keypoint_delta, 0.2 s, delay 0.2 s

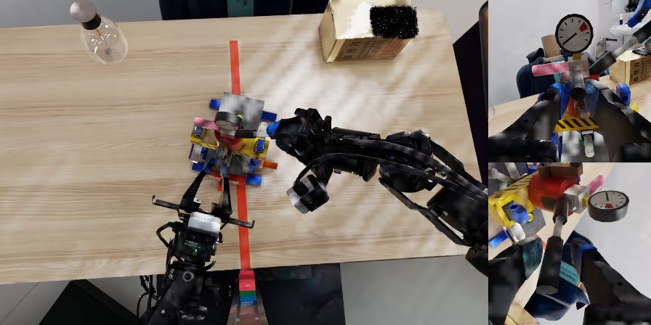R 53 512 159, -74 57 36, -49 -82 28, 25. L -38 540 120, 26 -18 95, 96 18 -23, 12. Camera 750, 1 98 22, 100 -1 0

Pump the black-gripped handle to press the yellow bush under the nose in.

R501501511501502496497494499 L503500511488501504512506498
